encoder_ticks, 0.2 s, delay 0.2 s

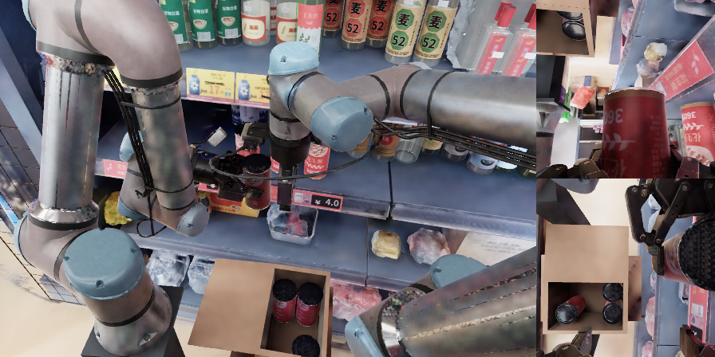R joints 123 -109 127 -110 -91 129, 215 -5 -166, 4 -1 -100, 100 -8 4, 88. L joints 64 -62 154 -234 -145 33, 292 61 -212, 4 -94 -34, 100 4 0, 66. Camera -328 -6 373, 74 6 -67, 8 -100 0
3453,809,3496,793,1009,3515,88,2775,1347,3798,-620,394,2428,66

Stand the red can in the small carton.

3430,814,3430,870,1023,3498,88,2700,1369,3814,-701,440,2371,25
